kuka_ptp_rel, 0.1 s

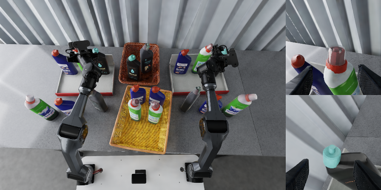R joints -1 118 -115 -60 49 106, 556 -454 252, 67 -67 -32, -68 -39 -62, 57. L joints -15 118 -116 61 52 -50, 569 308 275, 79 53 -32, 44 -84 -30, 59. Camera -4 -8 926, 44 -1 -90, -2 -100 1

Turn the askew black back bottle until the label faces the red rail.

R: PTP_REL {A1 -0.67, A2 3.15, A3 -4.50, A4 0.53, A5 0.85, A6 -0.82}
R: GRIP(56.7)
L: GRIP(58.2)
